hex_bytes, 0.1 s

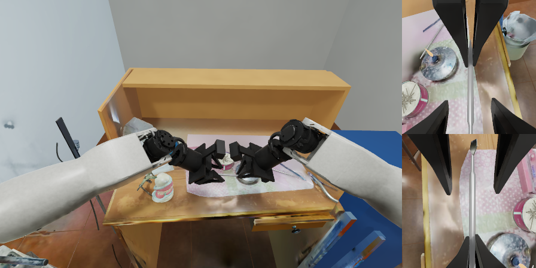R 122 460 398, -51 84 19, 2 -21 98, 6. L 58 456 399, 77 63 12, -2 21 -98, 44. Base. Camera 577, 0 61 79, 100 0 0

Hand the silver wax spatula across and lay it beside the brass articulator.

800800800800800800FFF8008008008008008008B5800800800
